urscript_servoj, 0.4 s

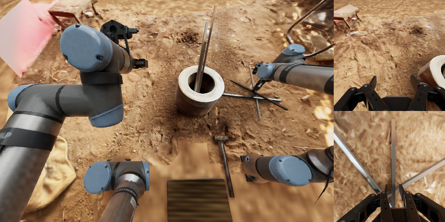R joints -90 -108 -112 -54 87 -46, 518 -543 49, -5 -5 -100, 72 -70 0, 33. L joints -91 -61 -123 -46 91 -1, 433 259 373, 65 0 -76, 0 -100 -1, 87. Camera 49 124 749, 40 -2 -91, -3 -100 1
servoj([-1.5640, -1.8808, -1.9507, -0.9366, 1.5176, -0.7982]) # right
rq_move(160) # right
servoj([-1.5967, -1.0678, -2.1419, -0.8014, 1.5896, -0.0199]) # left
rq_move(3) # left

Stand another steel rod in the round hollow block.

servoj([-1.5573, -1.9254, -1.9590, -0.8987, 1.5051, -0.7881]) # right
rq_move(159) # right
rq_move(2) # left
